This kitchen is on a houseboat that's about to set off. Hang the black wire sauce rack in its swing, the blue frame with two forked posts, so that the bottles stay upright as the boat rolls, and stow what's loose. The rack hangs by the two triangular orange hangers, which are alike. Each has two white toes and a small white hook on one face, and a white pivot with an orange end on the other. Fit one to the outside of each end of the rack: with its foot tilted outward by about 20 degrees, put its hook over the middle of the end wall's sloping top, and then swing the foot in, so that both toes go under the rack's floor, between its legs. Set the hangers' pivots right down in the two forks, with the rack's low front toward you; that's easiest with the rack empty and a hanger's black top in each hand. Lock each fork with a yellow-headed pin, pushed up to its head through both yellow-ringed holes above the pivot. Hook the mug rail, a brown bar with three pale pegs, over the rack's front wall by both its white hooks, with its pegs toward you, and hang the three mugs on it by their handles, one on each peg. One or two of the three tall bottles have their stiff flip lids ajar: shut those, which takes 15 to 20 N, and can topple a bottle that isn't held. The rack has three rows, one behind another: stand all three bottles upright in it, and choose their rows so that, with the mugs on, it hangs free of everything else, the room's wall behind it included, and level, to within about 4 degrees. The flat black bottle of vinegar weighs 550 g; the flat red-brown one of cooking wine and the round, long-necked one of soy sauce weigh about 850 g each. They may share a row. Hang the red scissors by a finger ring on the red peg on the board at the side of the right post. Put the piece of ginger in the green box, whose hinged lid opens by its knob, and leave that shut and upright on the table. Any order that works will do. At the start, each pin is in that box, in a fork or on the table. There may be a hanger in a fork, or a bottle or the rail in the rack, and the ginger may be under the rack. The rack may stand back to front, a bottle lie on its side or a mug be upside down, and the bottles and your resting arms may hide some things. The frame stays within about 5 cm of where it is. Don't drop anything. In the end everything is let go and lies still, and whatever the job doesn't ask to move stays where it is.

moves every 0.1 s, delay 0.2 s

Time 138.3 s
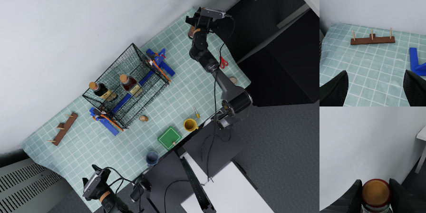C588 R546702371519540590598492483030 L426700186432555548560505580060

R498506500
R497496491500498500490
R496485481501496500490
R494469463502494501490
R493457448502492501490
R484456441501488501490
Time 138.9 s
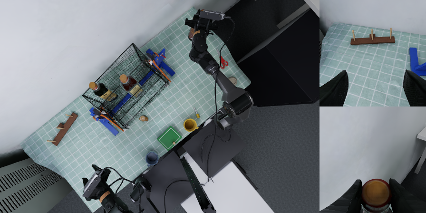C588 R545701367517541590599490486030 L426700186432555548560505580060

R475461440500485501490
R463470444499481501490
R453476446499478501490
R447478447499477500490
R445477447500476500490
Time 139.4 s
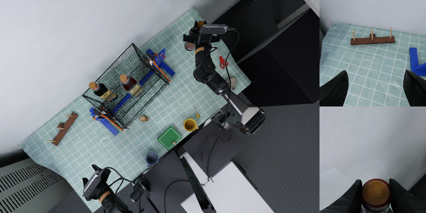C588 R534683341497539592599492507030 L426700186432555548560505580060

R445474447500476501490
R446471447501475502490
R445469447501475502490
R445469447501475502490
R442473450501476502490
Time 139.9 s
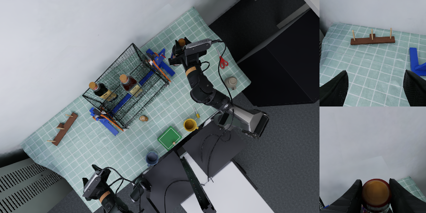C588 R515675321472540587593491535030 L426700186432555548560505580060

R438479455501476502490
R430496469501479502490
R424510481501481502490
R429515495502485502490
R436513503502488503490
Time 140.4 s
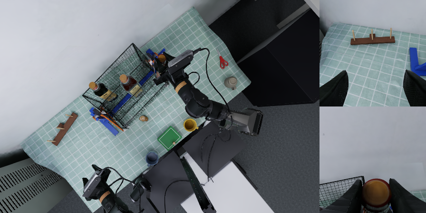C588 R495667303449540576581492558030 L426700186432555548560505580060

R452505507502491504490
R465497511502493505490
R479491509502495505490
R485492505502496505490
R488491500502495505490
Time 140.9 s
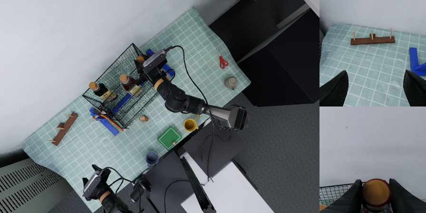C588 R477675305444542571575490565030 L426700186432555548560505580060

R489490498501495506490
R489493498501495505490
R489496498501495505490
R488505499500496503490
R488514500499496502490
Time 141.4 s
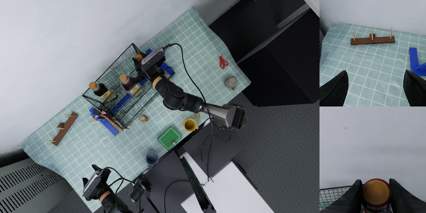C588 R475676306443542571575490566030 L426700186432555548560505580060

R488523502497497500490
R488527503496497499490
R489524503495497498490
R489521502495497499490
R490511500497497500490
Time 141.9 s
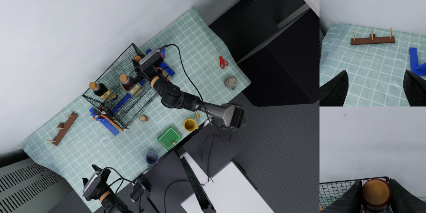C588 R474684307444546569574490567030 L426700186432555548560505580060

R492504499498497502490
R494499498500497503490
R495496498500498503490
R495496498500498503490
R495495498500498503490
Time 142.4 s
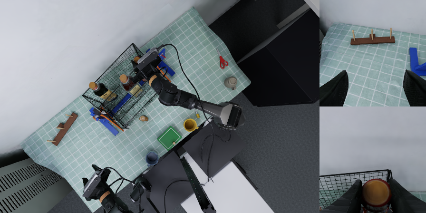C588 R473689308445550567573490567030 L426700186432555548560505580060

R495495499500498503490
R496496499500498503490
R497496499
R497502500499499501490
R496509501498499499490
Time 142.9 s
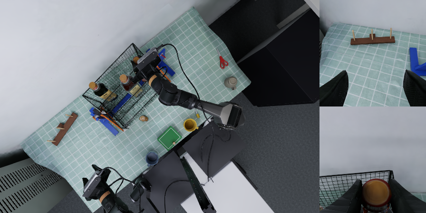C588 R472689307444550566573491568030 L426700186432555548560505580060

R496523501497500498490
R495537501496500497490
R497543499496500497490
R500542499497500497490
R503529500
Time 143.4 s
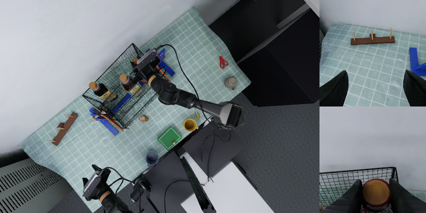C588 R471696307444553564571493570030 L426700186432555548560505580060

R505517501
R506511501
R507510501
R507512500
R506514500
